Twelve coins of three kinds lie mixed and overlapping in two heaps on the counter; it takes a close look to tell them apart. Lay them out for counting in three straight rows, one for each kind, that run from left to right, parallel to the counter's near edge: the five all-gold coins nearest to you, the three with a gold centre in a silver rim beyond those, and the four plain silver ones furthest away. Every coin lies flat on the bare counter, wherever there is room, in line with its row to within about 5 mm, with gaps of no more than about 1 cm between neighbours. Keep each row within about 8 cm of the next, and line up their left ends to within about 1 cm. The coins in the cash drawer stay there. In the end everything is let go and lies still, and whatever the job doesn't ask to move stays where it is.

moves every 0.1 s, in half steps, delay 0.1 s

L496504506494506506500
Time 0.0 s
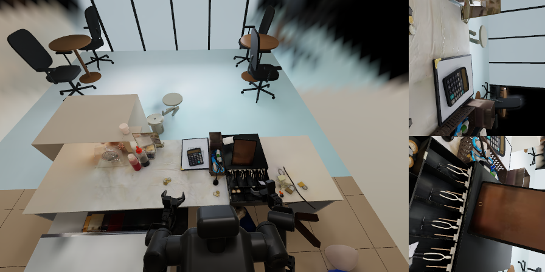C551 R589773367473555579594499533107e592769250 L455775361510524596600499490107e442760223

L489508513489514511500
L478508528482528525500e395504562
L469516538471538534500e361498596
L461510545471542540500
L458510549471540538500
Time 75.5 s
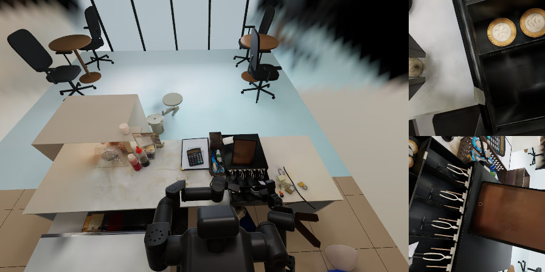C551 R589773367473555579594499533106e592769250 L527806364500600500480500402024e459741332

L500488504
hold
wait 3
L483500513502498500500
L466502524500496500500
L431504545500490500500
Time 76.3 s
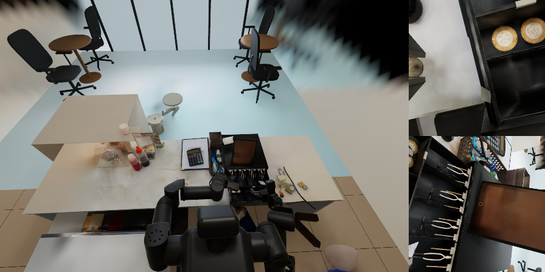C551 R589773367473555579594499533106e592769250 L525803366500600500481500402024e456740332

L403506561500486500500
L389510568500484500500
L391510568500484500500
L391512568500484500500
L391512568502484500500
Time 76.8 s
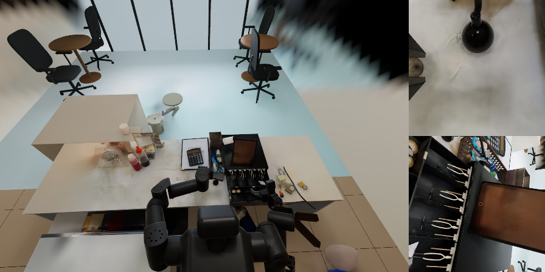C551 R589773367473555579594499533106e592769250 L500805381500600500493500400024e441739331

L391514566500482500500
L391516566500482500500
L418514550500488500500
L444514532500492500500
L477516516
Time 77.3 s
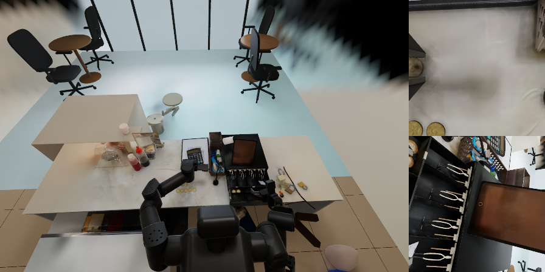C551 R589773367473555579594499533106e592769250 L476808396500600500505500400024e432737329

L490520505
L502516498500500500514
L504508498500500500508
L502504500
hold
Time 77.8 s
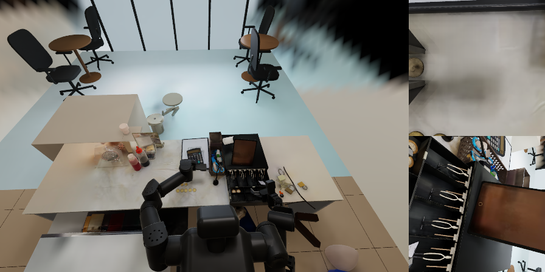C551 R589773367473555579594499533106e592769250 L474810397500600501506501400033e432738328

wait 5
L502490500
L502478500
L484464493500500500540
L463456485500500500540
L430438469500500500531
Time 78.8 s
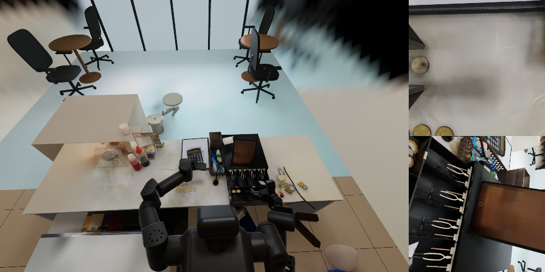C551 R589773367473555579594499533106e592769250 L473806396500600500506500400053e429736327

L409422455502500500512
L395432452
L399450450
L427474461
L452490472
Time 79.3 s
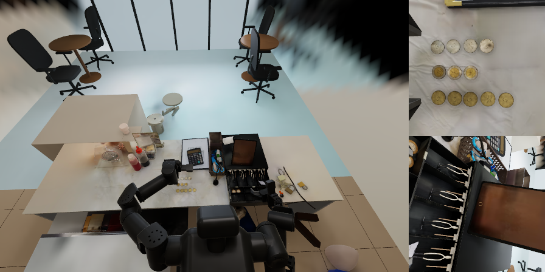C551 R589773367473555579594499533106e592769250 L450792385500600501506501400074e408729316

L479498484
L492498495
hold
hold
hold
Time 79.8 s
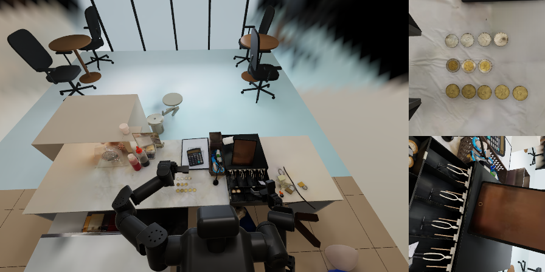C551 R589773367473555579594499533106e592769250 L445791383500600501506501400074e403728312

hold
hold
hold
hold
hold
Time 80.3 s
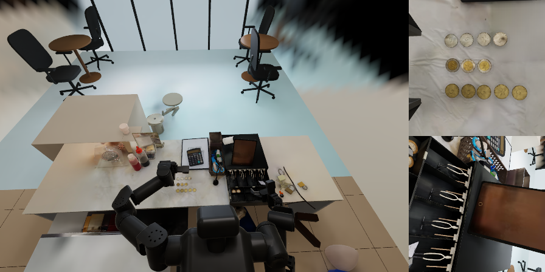C551 R589773367473555579594499533106e592769250 L446791382500600501506501400074e403728312

hold
hold
hold
hold
hold
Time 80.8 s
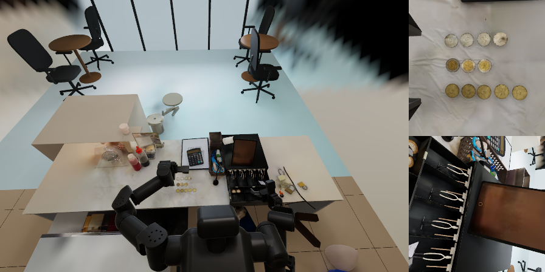C551 R589773367473555579594499533106e592769250 L446791382500600501506501400074e403728312

done
